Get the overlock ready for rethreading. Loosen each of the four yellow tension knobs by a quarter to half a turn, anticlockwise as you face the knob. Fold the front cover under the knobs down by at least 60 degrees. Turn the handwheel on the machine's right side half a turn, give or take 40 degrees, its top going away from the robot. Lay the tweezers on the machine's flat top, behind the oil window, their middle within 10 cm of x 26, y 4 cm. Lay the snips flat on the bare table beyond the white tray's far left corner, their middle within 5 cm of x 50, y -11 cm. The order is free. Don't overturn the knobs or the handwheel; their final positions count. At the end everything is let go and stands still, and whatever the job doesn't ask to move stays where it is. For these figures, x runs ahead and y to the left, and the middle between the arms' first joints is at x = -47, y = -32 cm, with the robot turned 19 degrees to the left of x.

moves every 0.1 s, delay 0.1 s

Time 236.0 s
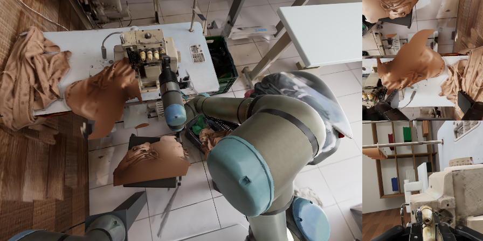C572 R490631369483516597521597487017 L408570276493587549401500487088

R500499500508493456490
R500499500507494464490
R500499500504497481514
R500499500502498490510
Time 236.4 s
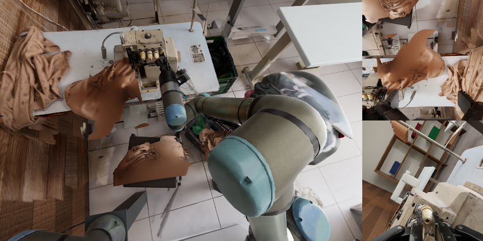C572 R490631369483516597557582496021 L408570276493587549401500487088

R500499500500500499510
hold
hold
R500498500
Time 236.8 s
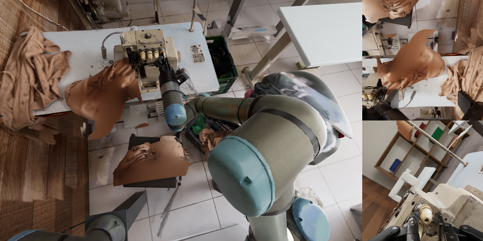C572 R490631369483517597558581496027 L408570276493587549401500487088

R500498500
R501498494
R502497488
R502499481499501506500
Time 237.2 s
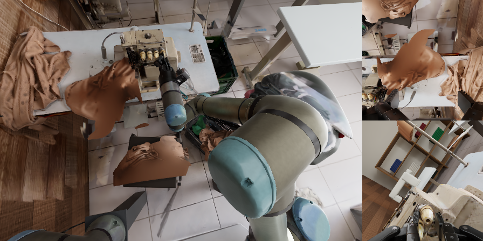C572 R490630367483516597558581496027 L408570276493587549401500487088

R501500478497503512500
R497507483493508529512
R493511490489512541512
R490515496487515550521
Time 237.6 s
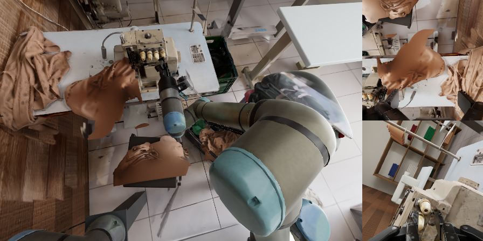C572 R489632361486519597522596484039 L408570276493587549401500487088

R489517496487514550510
R489517496487514550519
R489518497487514550509
R489518497486515550518
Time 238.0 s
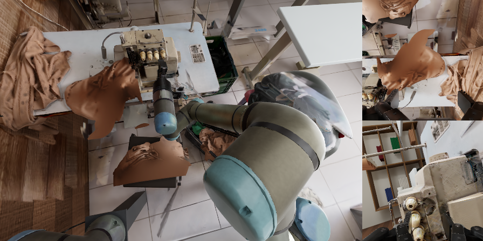C572 R485637360489527596458586471059 L408570276493587549401500487088

R489516497487515550509
R489517496487514550519
R488515496487514550510
R488515498488513546516
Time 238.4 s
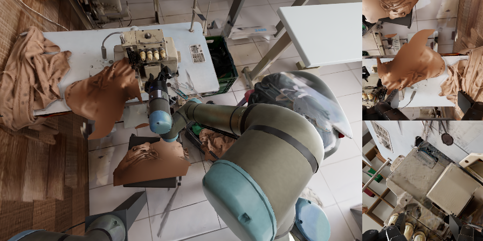C572 R481642359487534593416546472078 L408570276493587549401500487088

R489515500489512542507
R489516506492509530509
R490519510494506521500
R491519516497503509500
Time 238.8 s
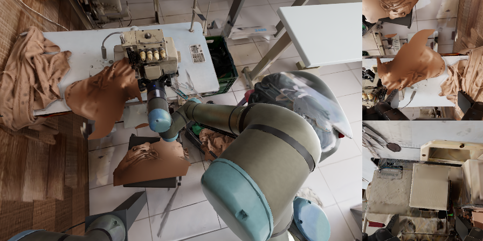C572 R477647360483537591402503481087 L408570276493587549401500487088

R492519517499501504500
R494515515
R497512510
R499507505
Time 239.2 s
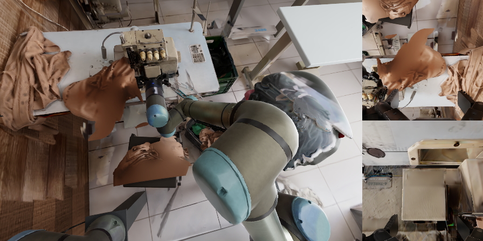C572 R475651365483537591402499482087 L408570276493587549401500487088

R500505502
R501504500
R501504500
R501504500
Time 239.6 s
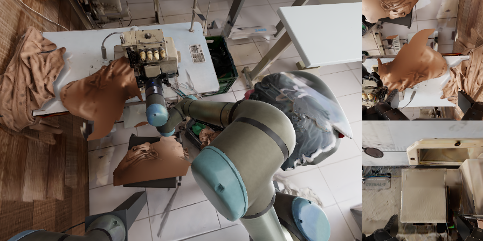C572 R475652366483537591402499482087 L408570276493587549401500487088

R501504500
R501503500
R501502500
hold
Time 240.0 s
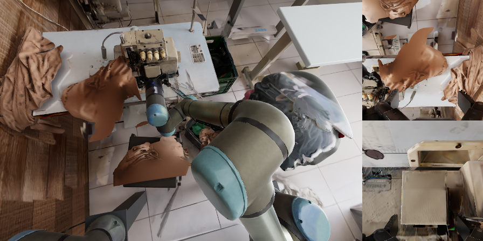C572 R475653366483537591402500482087 L408570276493587549401500487088

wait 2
R500500501
R500501502
R500501503500501500500
R499500503
R499500503
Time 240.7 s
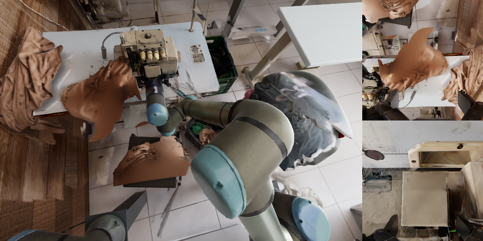C572 R475653367484538591402500482087 L408570276493587549401500487088

R499500502
R499501502
R499500502
R499501503
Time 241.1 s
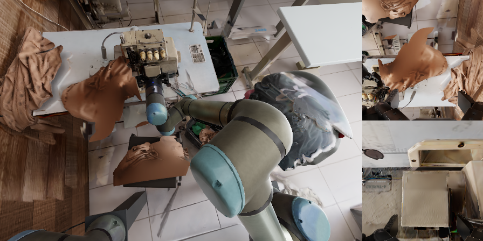C572 R475653367484538591402500482087 L408570276493587549401500487088

R499501503
R499501503
R499500503
R500500503
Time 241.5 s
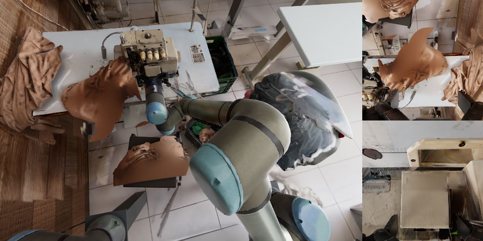C572 R475654368484538591402500482087 L408570276493587549401500487088

R500501503
R500501502
R499501502
R499500503
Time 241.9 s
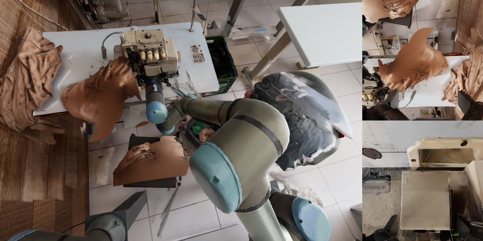C572 R475654369484538591402500482087 L408570276493587549401500487088

R499500503
R499500503
R499501503
R499501503
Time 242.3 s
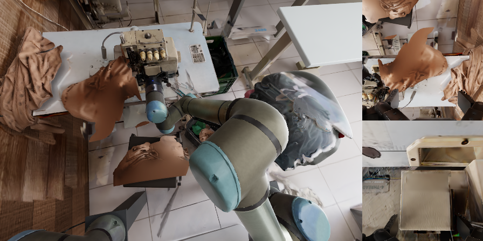C572 R474654370484538591402500482087 L408570276493587549401500487088

R499501503
R499501503
R499501503
R500501503
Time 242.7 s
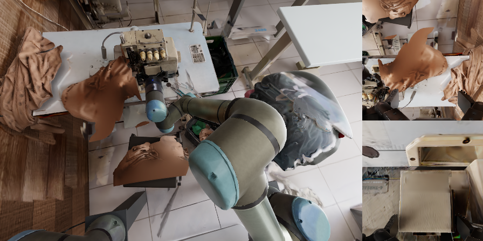C572 R474655371484538591402500482087 L408570276493587549401500487088

R500500503
R500500503
R499501503
R499501502
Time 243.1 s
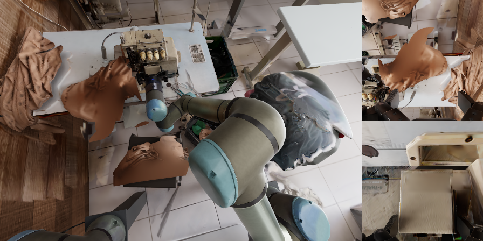C572 R474655372484538591402500482087 L408570276493587549401500487088

hold
hold
hold
hold
R500500500500500500460
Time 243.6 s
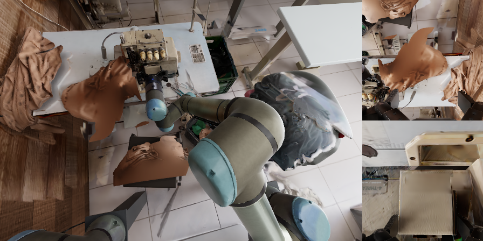C572 R474655372484538591402500482087 L408570276493587549401500487088

R500500500500500500460
R500500500500500500460
R499500500500500500460
R499500500500500500460
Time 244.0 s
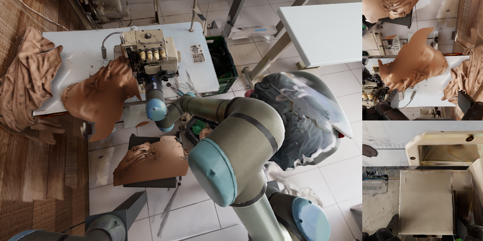C572 R474655372484538591402500483083 L408570276493587549401500487088

R499500500500500500460
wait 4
R500499497
R501499495
R501499490
R502499488
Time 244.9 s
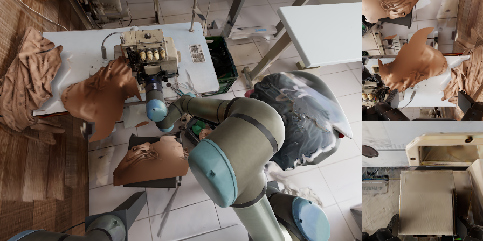C572 R474655371484537591402500483083 L408570276493587549401500487088

R502499486
R502499486
R502500487
R501500488
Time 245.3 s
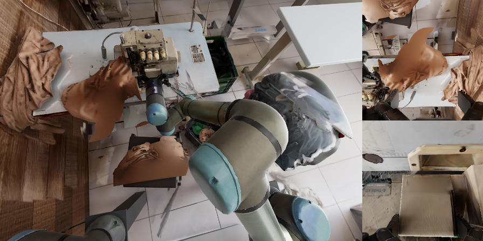C572 R475655366484538591402500483083 L408570276493587549401500487088

R501500491
R500499493
R500499495500500500514
R500499496500500500505
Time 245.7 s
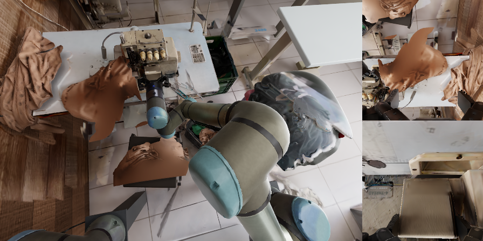C572 R476656364484538591401500483084 L408570276493587549401500487088

R499490498495500499500
R499480500490500498500
R499472503486500498500
R500472505487500498500
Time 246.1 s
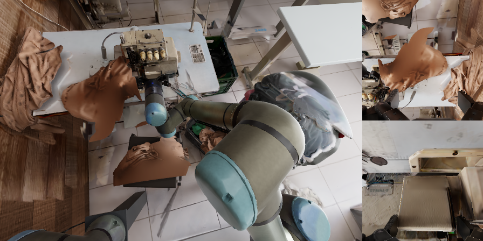C572 R475651364485547587401500483088 L408570276493587549401500487088

R500480506488500498500
R499486507489500498500
R506495508489500498500
R512497509490500499500
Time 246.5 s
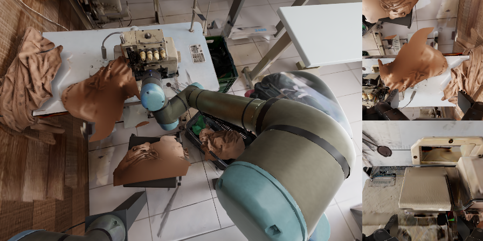C572 R476647367487562577402500483088 L408570276493587549401500487088

R521500510491501499500
R525502510492501499500
R519509507491500498500
R509514503490500498500
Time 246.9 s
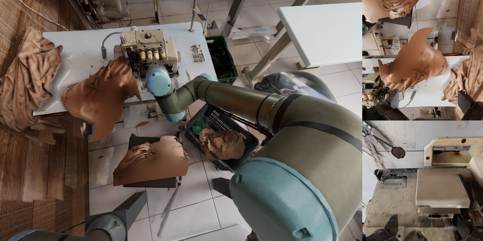C572 R483648369488569571401500483088 L408570276493587549401500487088

R501515496492500499500
R501512492495500500500
R503512486
R503510483
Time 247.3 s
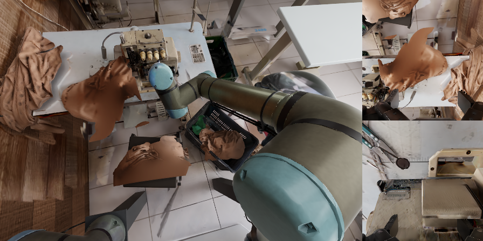C572 R484654367488575565402500483088 L408570276493587549401500487088

R504509480
R503508480
R503509481
R502510483
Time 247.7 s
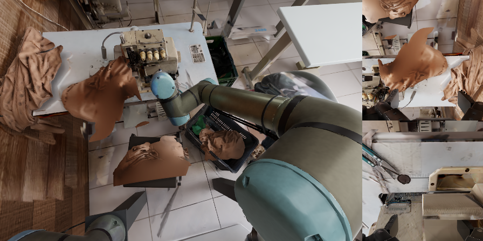C572 R485658360488575565402500483088 L408570276493587549401500487088

R502510486
R502510488
R501507493
R501504496
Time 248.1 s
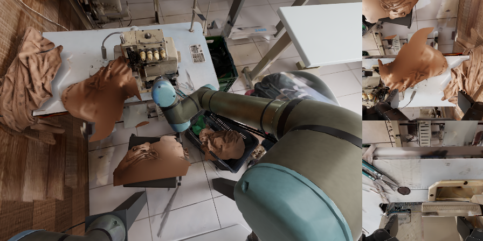C572 R485661356488575565402500483088 L408570276493587549401500487088

hold
hold
R500492500
R501485501
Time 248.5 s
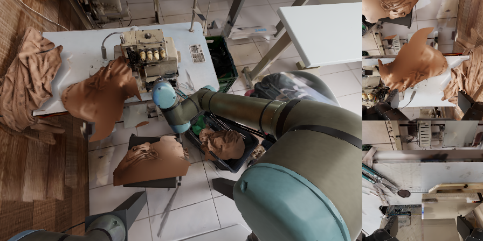C572 R486661356488575565402500483088 L408570276493587549401500487088

R506471502500498499500
R511463503500496499500
R532470499498487499500
R550483495496480499500
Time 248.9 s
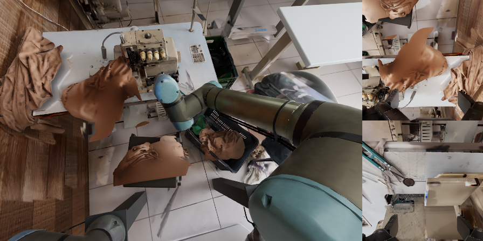C572 R489651356486576564403501477088 L408570276493587549401500487088

R565500491496477498500
R565508489496479498500
R566516487497481498500
R566515487497481499500
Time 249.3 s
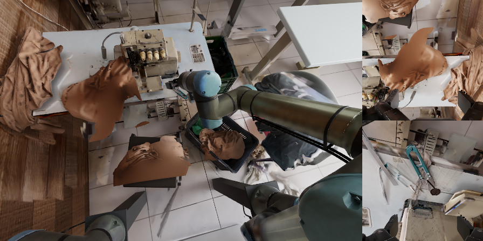C572 R513653352471580553413501451088 L408570276493587549401500487088

R562514488497482499500
R559513489497483499500
R543510492498487499500
R531507494499491499500
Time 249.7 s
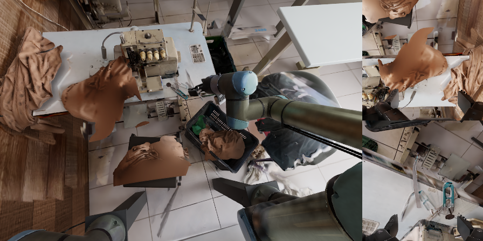C572 R534659348462582543425500434088 L408570276493587549401500487088

R512502498499496499500
R506500499
hold
hold
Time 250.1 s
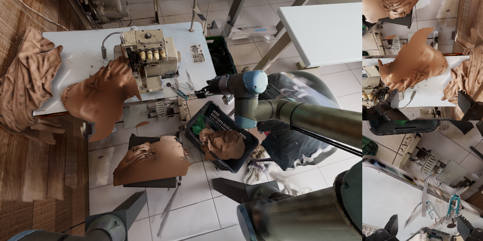C572 R537660347461582541427499431088 L408570276493587549401500487088

hold
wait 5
R499506501500500500489
R497512503501500500489
R495522506501500501470
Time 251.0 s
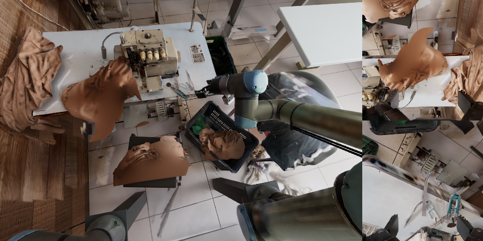C572 R537662348461582542427500431076 L408570276493587549401500487088

R494527507500500501480
R494527506500500500467
R495524505500500500483
R498520502500501500478
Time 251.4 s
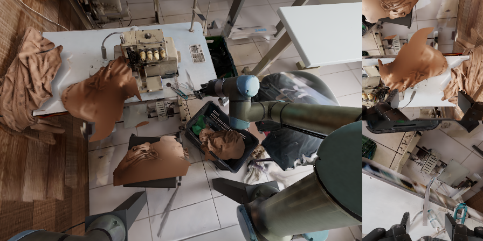C572 R535670350461582542427500431042 L408570276493587549401500487088

R499517501500501500492
R500512500500500500492
R500509500
R500505500499500500488
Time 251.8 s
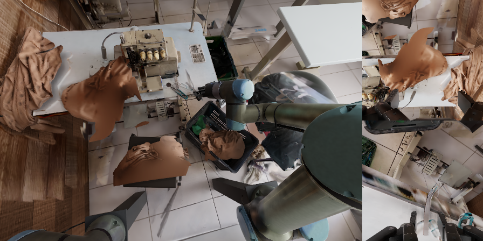C572 R535674350461582542427500432034 L408570276493587549401500487088

R500503500499501501488
R500502500499501500467
R500501500500499500478
R500501500500499499478
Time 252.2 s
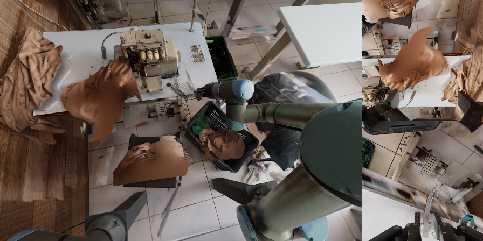C572 R535675350461582542427500432009 L408570276493587549401500487088

R499499500501499500490
R500496500500500500492
R500492500500500500492
R500482500500500500492
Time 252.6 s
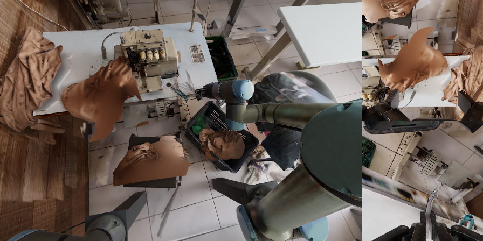C572 R535674350461582541427500432008 L408570276493587549401500487088

R500473501
R500472501
R500476500
R500487500
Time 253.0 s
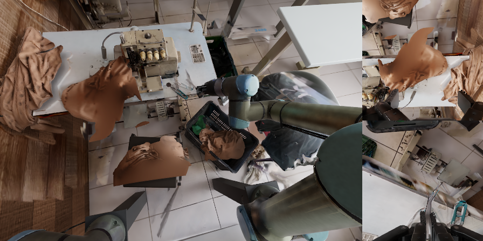C572 R535665350461582542427500432008 L408570276493587549401500487088

R500493500
hold
hold
R498487502500496500492
R496475503501493500492
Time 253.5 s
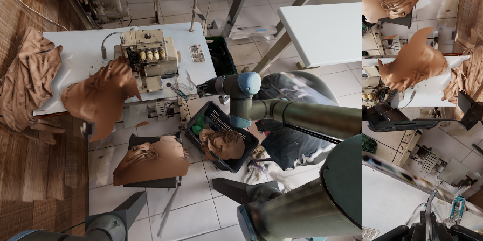C572 R535663350460582541427500431008 L408570276493587549401500487088

R493450505502487499492
R491437506503483499492
R488426509503480499492
R487429510503479499492
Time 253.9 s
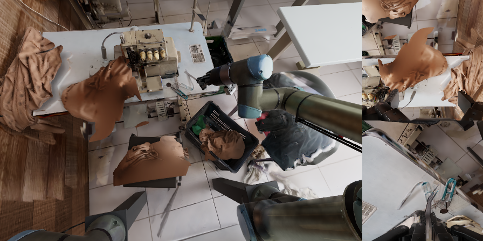C572 R531640353453581534445502417008 L408570276493587549401500487088

R483435516503480499492
R479439522504479499492
R472448532504479499492
R466455537503478499492
